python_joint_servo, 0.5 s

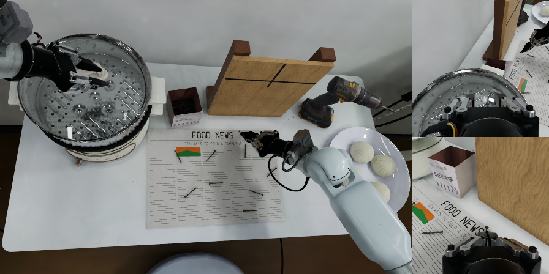R joints -38 61 -5 75 22 -31 -23, 604 -98 40, 54 51 -67, 66 -75 -4, 6. L joints -23 -34 56 -62 -41 21 65, 640 296 300, 30 -57 -77, -90 -43 -3, 37. Camera 304 196 864, 33 -20 -92, -7 -98 18
right.servo_j([-0.657, 1.067, -0.085, 1.310, 0.383, -0.546, -0.407])
right.gripper.move(0.006)
left.servo_j([-0.394, -0.596, 0.973, -1.088, -0.717, 0.360, 1.133])
left.gripper.move(0.037)

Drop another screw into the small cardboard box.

right.servo_j([-0.701, 1.072, -0.049, 1.386, 0.444, -0.524, -0.339])
right.gripper.move(0.000)
left.servo_j([-0.322, -0.546, 0.964, -1.291, -0.756, 0.370, 1.015])
